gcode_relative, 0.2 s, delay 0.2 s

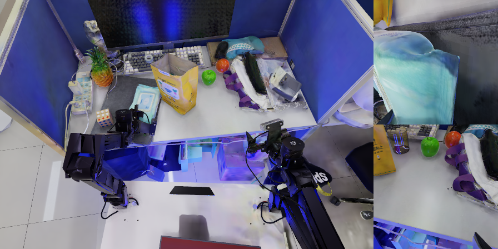R 246 -228 179, 87 34 -36, 36 -93 -1, 84. L 373 269 54, 78 -13 -61, -58 22 -79, 37. Camera -167 28 949, 49 2 -87, 3 -100 -1

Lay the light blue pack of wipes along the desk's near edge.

T1 G91 G1 X-0.1 Y0.6 Z-0.4 A0.0 B0.0 C0.0 S84.7
T2 G91 G1 X-3.2 Y4.2 Z19.5 A-0.6 B-3.2 C0.0 S0.0
